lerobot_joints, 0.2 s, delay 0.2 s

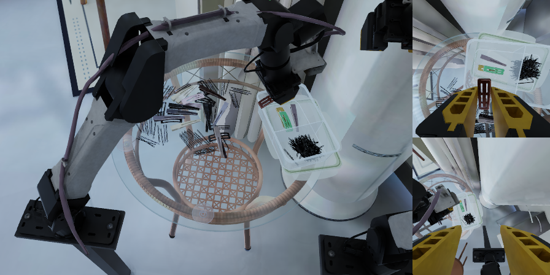R joints 16 78 99 -85 9 13, 275 -255 309, 46 -2 -89, 2 -100 3, 60. L joints -52 132 124 -63 0 9, 322 -104 112, 20 -25 -95, -87 -49 -5, 19. Camera -199 1 695, 54 7 -84, 12 -99 0
{"right_j1.pos": 16.3, "right_j2.pos": 78.4, "right_j3.pos": 99.1, "right_j4.pos": -85.0, "right_j5.pos": 8.8, "right_j6.pos": 13.2, "right_grip.pos": 64, "left_j1.pos": -52.1, "left_j2.pos": 132.3, "left_j3.pos": 123.8, "left_j4.pos": -63.1, "left_j5.pos": 0.4, "left_j6.pos": 8.8, "left_grip.pos": 20}

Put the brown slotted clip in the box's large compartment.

{"right_j1.pos": 16.3, "right_j2.pos": 78.4, "right_j3.pos": 99.1, "right_j4.pos": -85.0, "right_j5.pos": 8.8, "right_j6.pos": 13.2, "right_grip.pos": 64, "left_j1.pos": -54.6, "left_j2.pos": 137.4, "left_j3.pos": 126.1, "left_j4.pos": -53.9, "left_j5.pos": 0.2, "left_j6.pos": 6.0, "left_grip.pos": 16}
